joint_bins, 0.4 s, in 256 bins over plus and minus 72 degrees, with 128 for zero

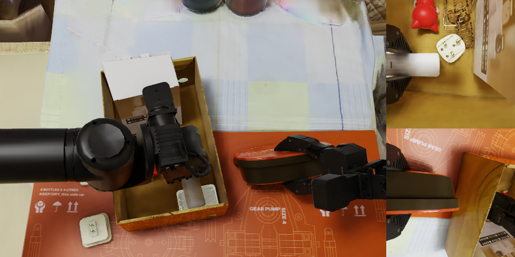R joints -59 -82 89 -127 -13 10 29, 382 -164 65, 29 56 -78, 89 15 44, 57. L joints -84 37 -103 -118 163 -10 74, 369 32 53, 1 -5 -100, 26 -96 5, 37. Camera 152 -5 851, 36 3 -93, 2 -100 -3

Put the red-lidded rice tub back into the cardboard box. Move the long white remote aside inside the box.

128 128 128 128 128 128 128 37 122 137 125 128 124 162 123 0
